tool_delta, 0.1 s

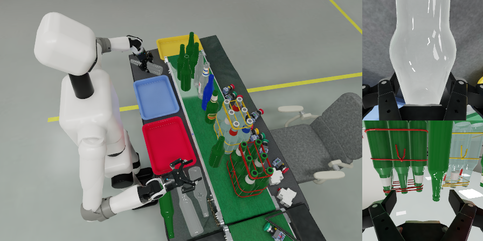R 75 985 384, 91 0 41, -41 0 91, 88. L -215 1190 1221, 36 93 -2, 42 -14 90, 67. Camera 1215, 0 84 55, 100 0 0

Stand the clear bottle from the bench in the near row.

R500500500500500500501 L498500497500500500459
